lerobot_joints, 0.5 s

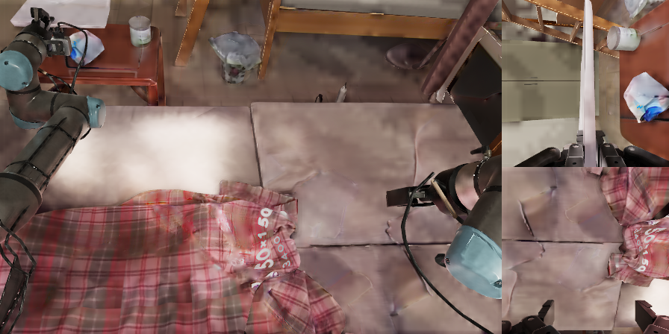R joints 46 -126 111 -95 -71 -42, 376 -422 417, 47 1 -88, -3 100 0, 87. L joints 81 -29 44 -182 -81 -92, 1044 367 316, 98 -1 -21, -21 0 -98, 14. Camera -7 1 993, 62 -17 -77, -10 -99 13
{"right_j1.pos": 45.7, "right_j2.pos": -126.4, "right_j3.pos": 111.0, "right_j4.pos": -95.4, "right_j5.pos": -70.5, "right_j6.pos": -42.1, "right_grip.pos": 100, "left_j1.pos": 80.6, "left_j2.pos": -29.2, "left_j3.pos": 43.8, "left_j4.pos": -182.4, "left_j5.pos": -81.4, "left_j6.pos": -91.7, "left_grip.pos": 16}

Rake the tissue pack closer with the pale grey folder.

{"right_j1.pos": 45.7, "right_j2.pos": -126.4, "right_j3.pos": 111.0, "right_j4.pos": -95.4, "right_j5.pos": -70.5, "right_j6.pos": -42.1, "right_grip.pos": 100, "left_j1.pos": 80.3, "left_j2.pos": -28.4, "left_j3.pos": 43.1, "left_j4.pos": -182.6, "left_j5.pos": -80.5, "left_j6.pos": -92.0, "left_grip.pos": 0}
